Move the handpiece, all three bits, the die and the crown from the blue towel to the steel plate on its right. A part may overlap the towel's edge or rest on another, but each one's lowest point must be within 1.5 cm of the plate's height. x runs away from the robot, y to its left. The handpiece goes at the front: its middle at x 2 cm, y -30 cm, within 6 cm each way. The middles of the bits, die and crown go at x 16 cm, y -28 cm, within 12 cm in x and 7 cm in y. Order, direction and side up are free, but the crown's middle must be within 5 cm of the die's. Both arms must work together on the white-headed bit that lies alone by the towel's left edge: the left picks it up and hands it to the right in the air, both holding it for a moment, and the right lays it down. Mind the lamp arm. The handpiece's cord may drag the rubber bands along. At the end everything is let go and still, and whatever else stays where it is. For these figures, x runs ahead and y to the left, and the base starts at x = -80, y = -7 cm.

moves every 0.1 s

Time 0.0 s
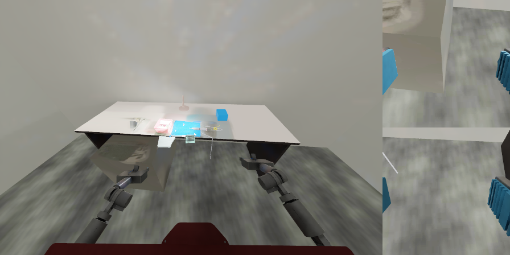C538 R597667369500565576600501499074e604629249 L409680356499564577600500502074e406632233 E500539

R499499498499501501500 L502498499499502501500
R500497498498503502500 L504496497498503501500
R496494493495507504500 L511491494495507503500
R493492489492510506500e503496512 L517487491493510505500
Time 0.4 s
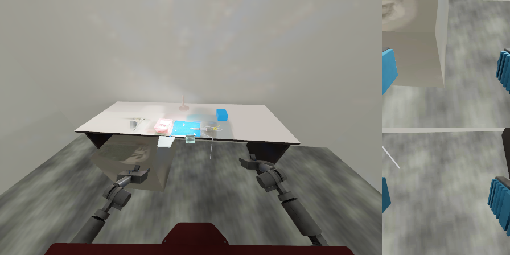C538 R595666366501570571599506492074e601629251 L412678354502569573600503494074e402632236 E500539

R487488482488514509500e496495519 L526480486489516507500
R485485476485518511500 L532475482485521510500
R479482474483520513500 L536470481484524511500
R477482472482521514500 L537469480483524511500
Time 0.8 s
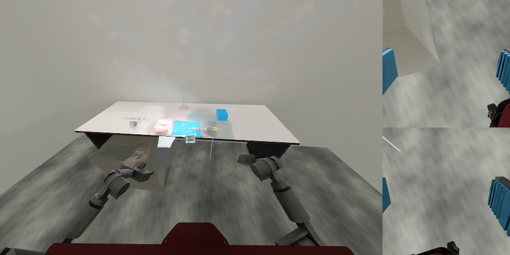C538 R587661354505586551591517463074e593626261 L425668346510584553592512462074e395627251 E500539

R477481472482521514500 L538468480483524511500
R477481471482521514500 L539467481483525511500
R476481471482522515500 L539467481483525510500
R476481471481522515500e488480528 L539467480484525510500
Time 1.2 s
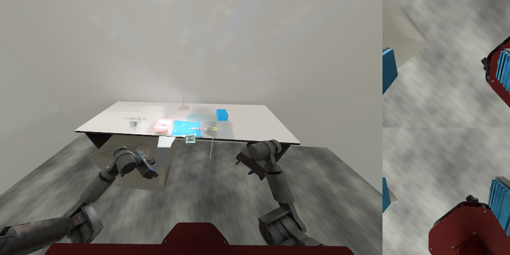C538 R577653341498597525569519430074e581619273 L441655337510596525570511429074e401617276 E500539

R476481472481521514500e493481526 L537468481485524510500
R477481472482520514500 L535470483485522510500
R477482474483520514500 L527477487489517507500
R479484475484519513500 L521483490492513504500
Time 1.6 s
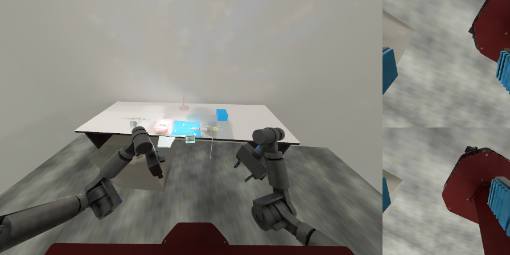C538 R569646330485599503544510411074e577613280 L452644332503600506547504412074e413604291 E500539

R484487482488514510500e500494507 L513490493495508503500
R488491488492509507500e507497505 L509493497497504502500
R494495493495506504500 L504497498
R497496496497504502500 L503499499e495496503
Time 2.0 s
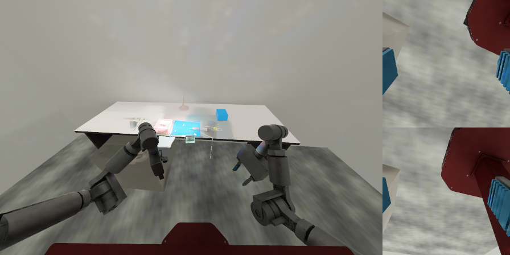C538 R563642323474596492529500404074e576611282 L455642329499600500541500409074e418600294 E500539

R499498499 Le494497502
Re508501501
R501500502e508501501
R502500502
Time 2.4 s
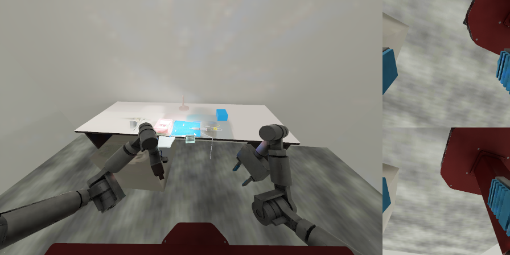C538 R562642322473596491528499404074e577611283 L455642329499600499541500409074e417599295 E500539

R501499502
hold
hold
B505500501
B510500502
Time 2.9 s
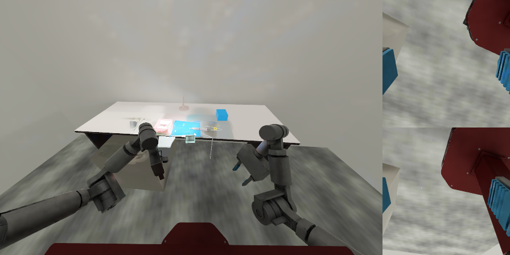C538 R562642323473596492528500404074e577611283 L455642329499600499541500409074e417599295 E500539

B515500502
B518500502
B519500502
B519500503
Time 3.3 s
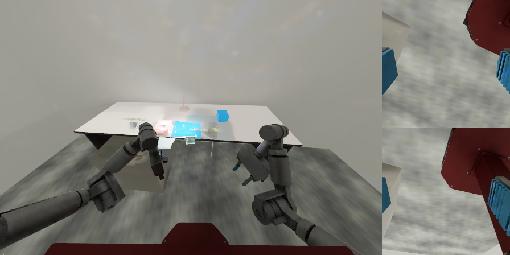C537 R561639322472596492525500403074e574609282 L454640331499600500538500408074e414597298 E500539

B518501503
B518501503
B518501502
B518501502
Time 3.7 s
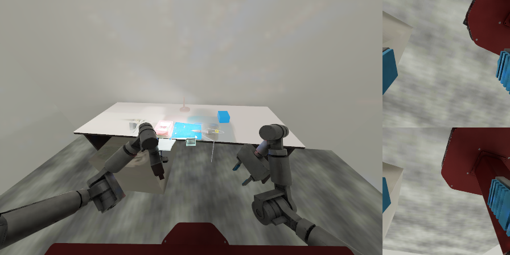C538 R560643321472596492526500403074e574612281 L453643330499600500539500408074e414600296 E500539

B519501502
B519501503
B519501503
B519501502
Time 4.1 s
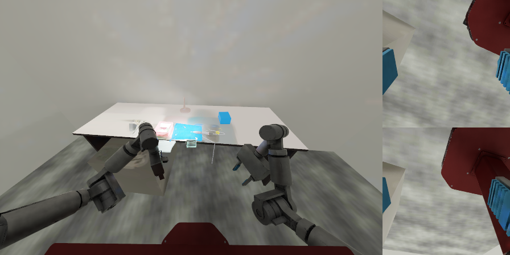C538 R561642321473596492526500403074e575611281 L454642329499600500539500408074e415600295 E500539

B518501502
B518501502
B518501503
B519501503
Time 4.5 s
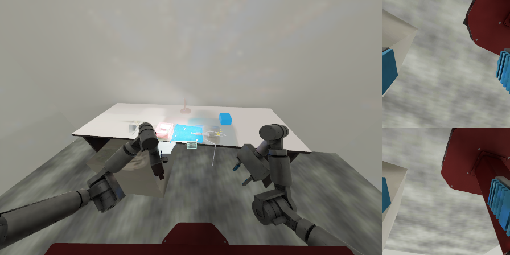C538 R558644320473596492526500404074e572613280 L451644328499600500539500408074e411601294 E500539

B519501503
B519501502
B519501502
B518501502
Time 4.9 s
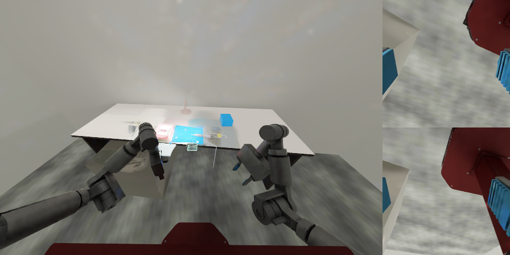C538 R559640321472596492525500403074e573609281 L452640331499600500538500408074e412598297 E500539

B518502503
B518502503
B519502503
B519501503
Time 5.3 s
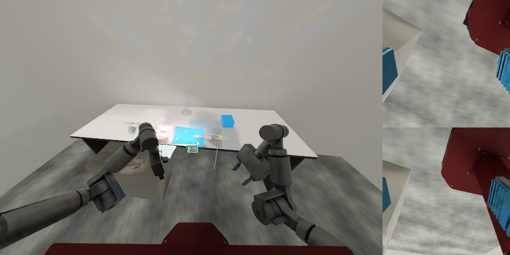C536 R561640322473596492527500404074e575609282 L454640330499600500540500408074e414597295 E500539

B519501502
B519501502
B518501502
B518501502
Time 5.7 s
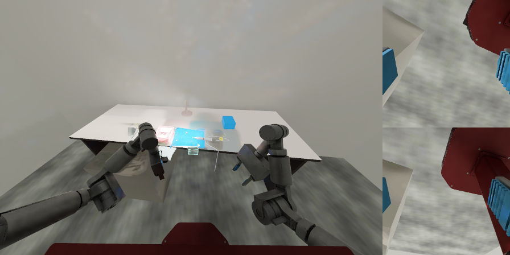C538 R564640322473596492526500403074e578609282 L457640331499600500539500408074e417598297 E500539

B518501503
B519501503
B519501503
B519501503
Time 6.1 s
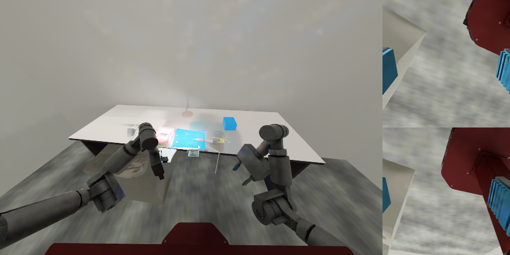C539 R560643322473596492526500403074e574612282 L453644331499600500539500408074e413601297 E500539

B519501502
B519501502
B518501502
B518502503
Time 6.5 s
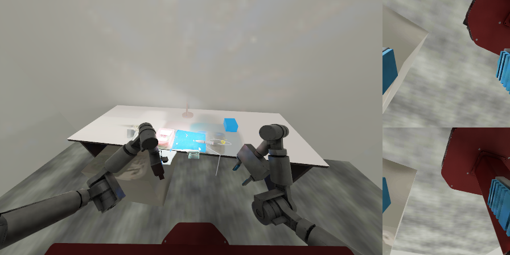C538 R561639321473596492526500403074e575608281 L454639330499600500539500408074e414596296 E500539

B518502503
B519502503
B519501502
B519501502
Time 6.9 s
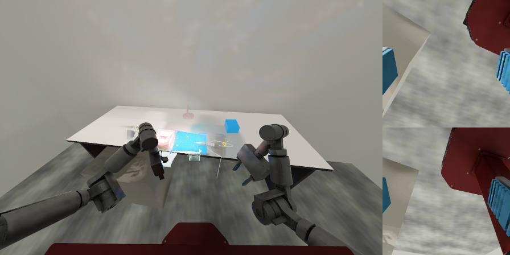C538 R561641323473596492526500404074e575610283 L454641331499600500539500408074e414599296 E500539

B519501502
B518501503
B518501503
B518501502
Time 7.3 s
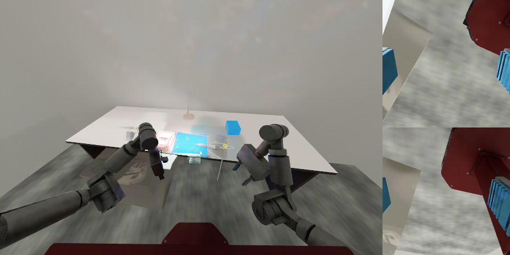C539 R557643315472596492525500403074e571612275 L450643324499600500538500408074e411600291 E500539

B519501502
B519501503
B519501503
B519501503
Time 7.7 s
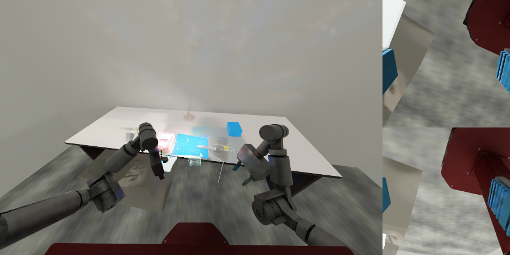C539 R561643322473596492526500403074e575613282 L454644331499600500539500408074e414601297 E500539

B518501502
B518501502
B518501502
B519501503
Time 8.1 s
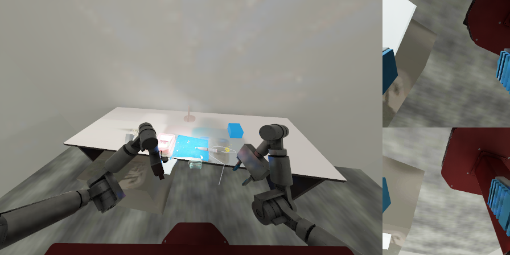C538 R560642322473596492526500403074e574611282 L453642331499600500539500408074e413600297 E500539

B519502503
B519502502
B519502502
B519501502
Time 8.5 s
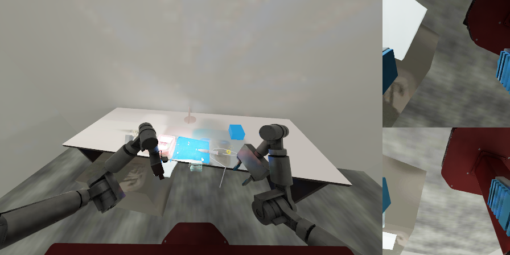C539 R560642322473596492526500403074e574611282 L453642331499600500539500408074e413599297 E500539

B518501503
B518501503
B518501503
B519501503
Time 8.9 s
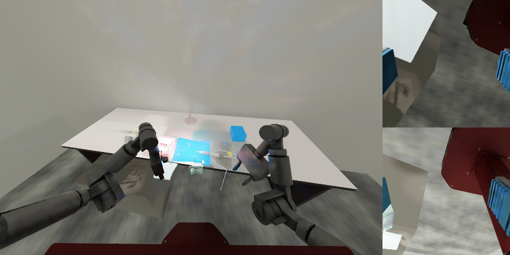C538 R560642324472596492526500403074e574611284 L453642333499600500539500408074e413600300 E500539

B519501502
B519501502
B519501502
B518501503
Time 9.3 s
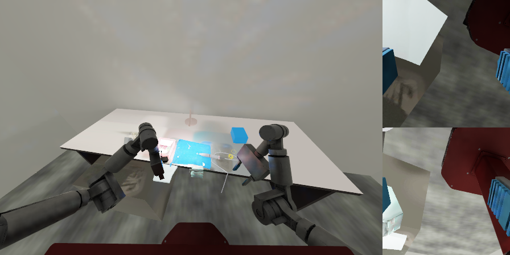C538 R560641320472596493524500403074e573610279 L453641330499600500537500407074e413598297 E500539

B518501503
B518501502
B519501502
B519501502
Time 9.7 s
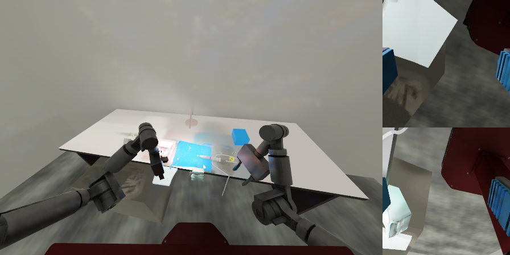C538 R559643323473596492526500403074e573612283 L452643331499600500539500408074e412601297 E500539

B519501503
B519501503
B519501503
B519501502
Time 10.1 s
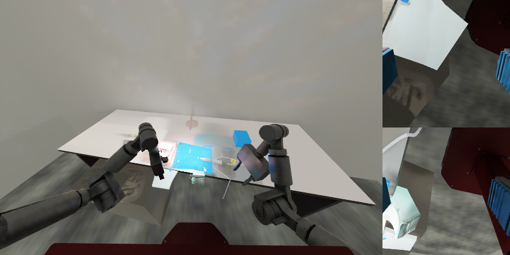C538 R565641319472596492526500403074e579610279 L458641328499600500539500408074e419598294 E500539

B518501502
B518502503
B518502503
B519502502
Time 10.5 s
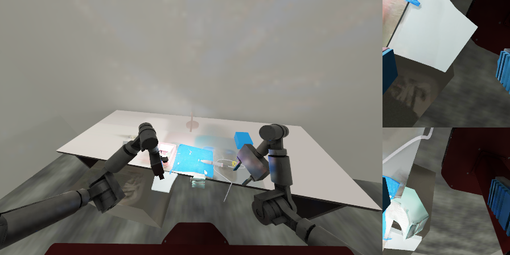C538 R562644319473596492526500403074e576613279 L455644328499600500539500408074e415601294 E500539

B519501502
B519501503
B519501503
B519501502
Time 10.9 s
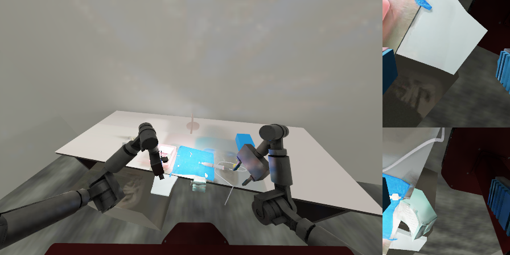C538 R566641319473596492526500403074e580611279 L459642328499600500539500408074e420599294 E500539

B519501502
B518501503
B518501503
B518501502
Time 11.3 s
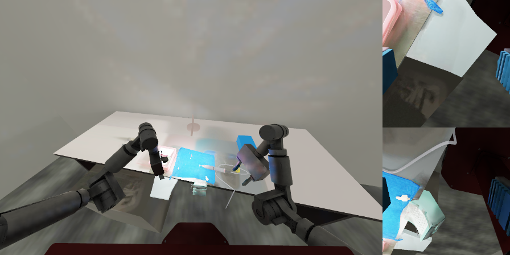C538 R559640324473596492527500404074e573610285 L452641332499600500540500408074e413598298 E500539

B519501502
B519501503
B519501503
B519501502
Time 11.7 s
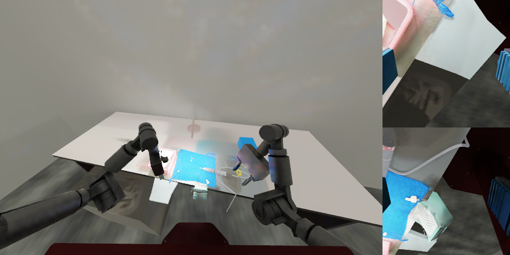C539 R560639320473596492526500403074e574608280 L453639329499600500539500408074e414596295 E500539

B518501502
B518501503
B518501503
B519501503
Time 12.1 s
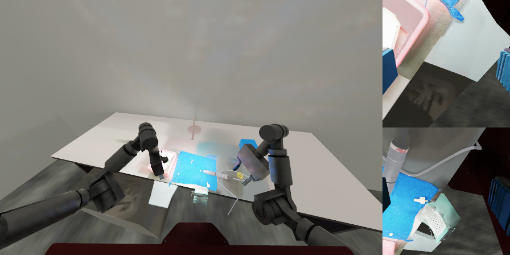C538 R562642320472596492526500403074e576611279 L455642329499600500539500408074e416600295 E500539

B519501502
B519501502
B519501502
B519502503
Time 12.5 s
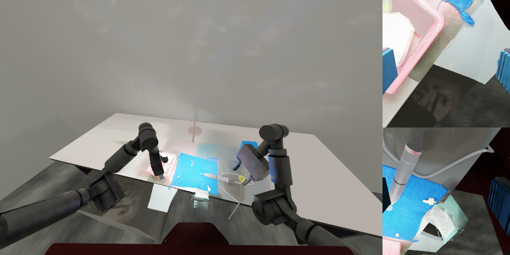C538 R558636321472596492525500403074e572605281 L451636330499600500538500408074e411593297 E500539

B519502503
B519501503
B518501502
B518501502
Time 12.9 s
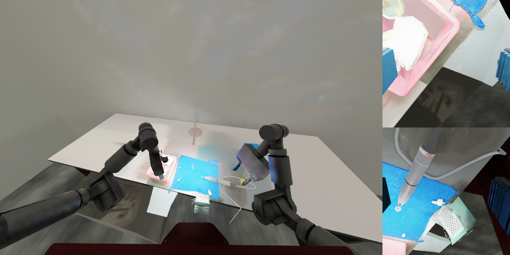C538 R560639321472596493524500403074e573608281 L453640331499600500537500407074e413597298 E500539

B518501503
B519501503
B519501503
B519501502
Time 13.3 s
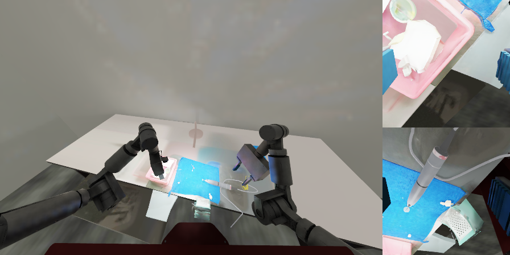C539 R560642320472596492525500403074e573611280 L453642329499600500538500408074e413599296 E500539

B519501502
B518501502
B518501503
B518501503
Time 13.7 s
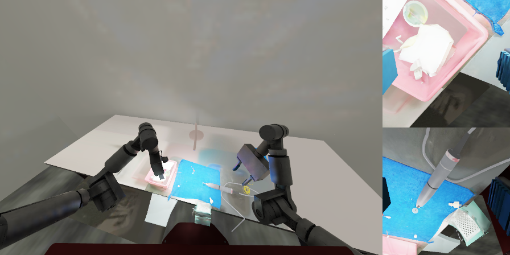C538 R561640323472596493524500403074e574609282 L454640333499600500537500407074e414598300 E500539

B519501502
B519501502
B519501502
B519501503
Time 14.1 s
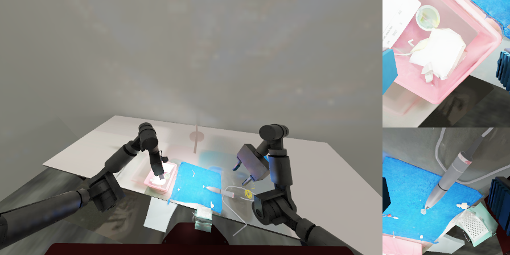C538 R561641322472596492525500403074e575611282 L454642331499600500538500408074e414599297 E500539

B519501503
B519501503
B519501503
B519501502
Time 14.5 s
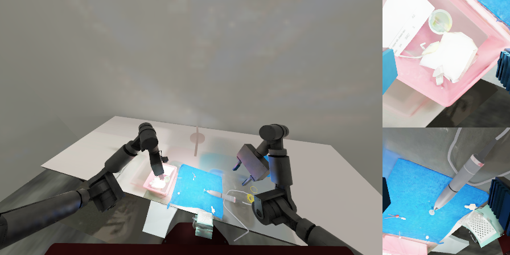C539 R561645323473596492526500403074e575614283 L454645331499600500539500408074e415602298 E500539

B518501502
B518502502
B518502503
B519501503
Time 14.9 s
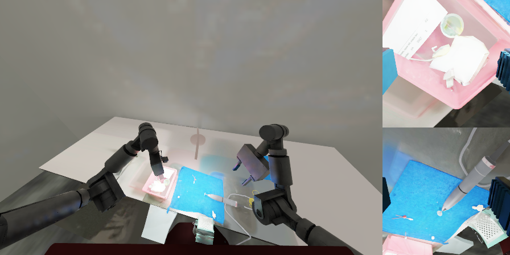C539 R563643320473596492526500404074e577612280 L456643329499600500539500408074e417601295 E500539

B519501502
B519501502
B514501502
B509501501
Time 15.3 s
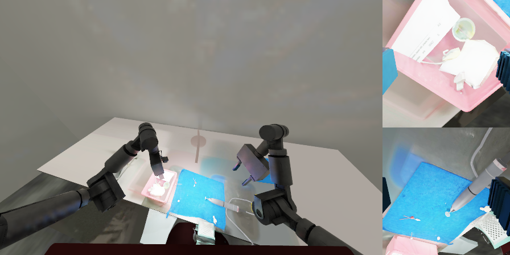C539 R561642319472596492525500403074e574611279 L454642329499600500538500408074e414599295 E500539

hold
hold
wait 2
R498502498500501499500
R496503496500503498500
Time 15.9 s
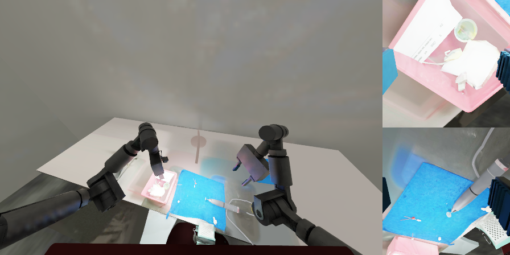C539 R560642319473596493524499403074e574612278 L454642329499600500538500408074e414599295 E500539

R492506490500507496495
R488509485500509493495e497511485
R481514477499514489490e491514476
R477518470499519486491
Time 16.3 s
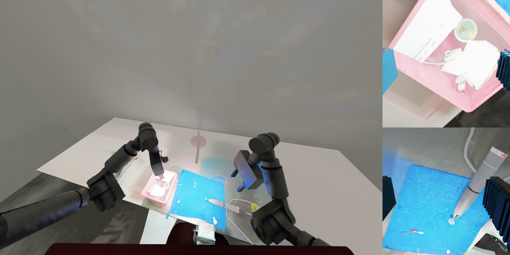C539 R554647312485599496505496400065e570616271 L454642329499600500538500408074e414599295 E500539

R473519466500521485488
R472520465500522484490
R477518471499518486490
R482515477499513489493
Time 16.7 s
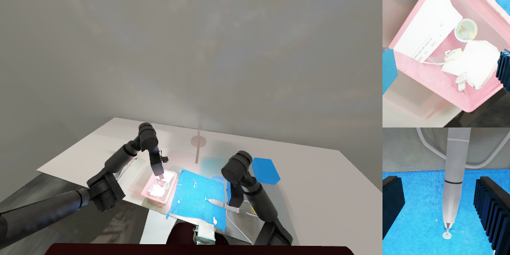C539 R544654300503600497477498403052e563619261 L454642329499600500538500408074e414599295 E500539

R490515486500508493500
R494516493500503497500
R498515497e514504502
R499514499e519504506
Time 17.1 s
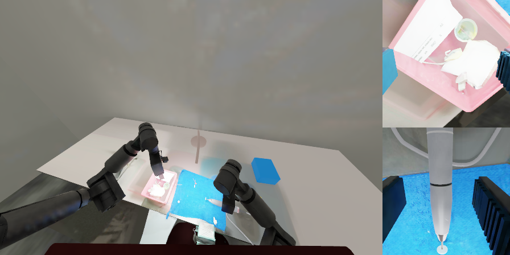C539 R541661296510599496469499405050e565621259 L454642329499600500538500408074e414599295 E500539

R501510500
R501505500
R500502500
Re507500505
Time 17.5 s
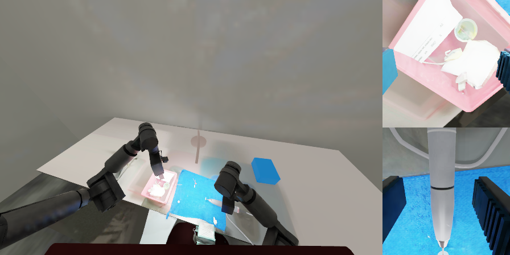C539 R541663296510599496469499405050e568621259 L454642329499600500538500408074e414599295 E500539

Re506499505
hold
hold
hold
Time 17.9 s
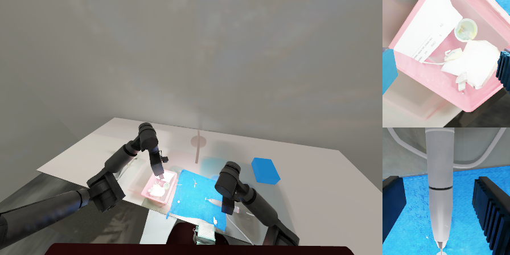C539 R541663296510599496469499405050e569621260 L454642329499600500538500408074e414599295 E500539

hold
R500504500
R499508500
R499515501500499500494
R499522501500499500494e516503503
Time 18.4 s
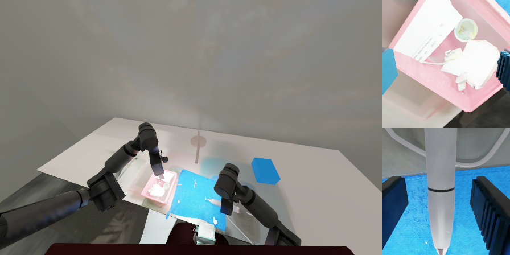C539 R540666297509599496469499405047e570622259 L454642329499600500538500408074e414599295 E500539

R499519500e517502505
R501514500
R500509500
R500506499
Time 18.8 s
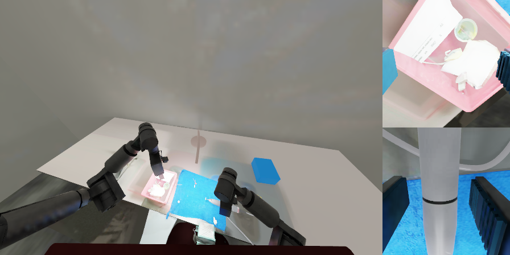C539 R540673297509599496470499405045e575623260 L454642329499600500538500408074e414599295 E500539

R500502500500500500460e507499505
R500500500500500500460e506498506
R501500500500500500477
R501500500500500500476
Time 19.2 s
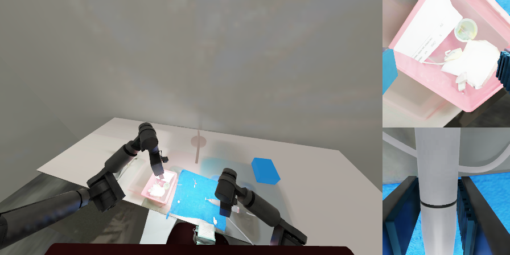C539 R540673296510599496470499405025e577623261 L454642329499600500538500408074e414599295 E500539

R500500500500500500476
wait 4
R500497500
R500493500
R501484499
R502476498
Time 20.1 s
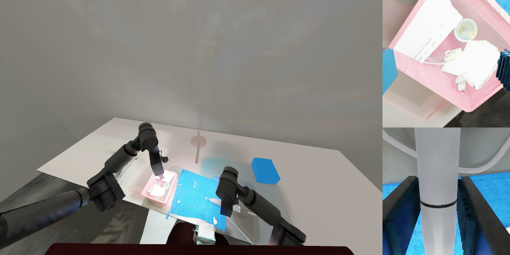C539 R541669296510599496470499405025e577622262 L454642329499600500538500408074e414599295 E500539

R507476495e506495512
R512480493500499500490e512497510
R522490487
R528498481500498500490
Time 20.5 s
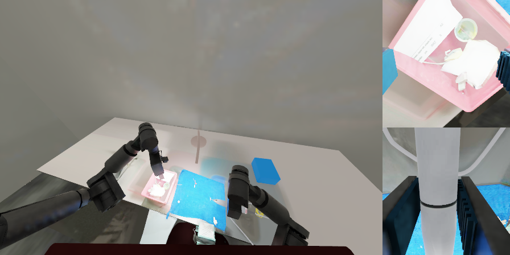C538 R546661294510599496472499404025e581621266 L454641329499600500540500408074e414599295 E500539

R535502476
R538502474
R538502474500499500490e535508480
R538502475e536506479
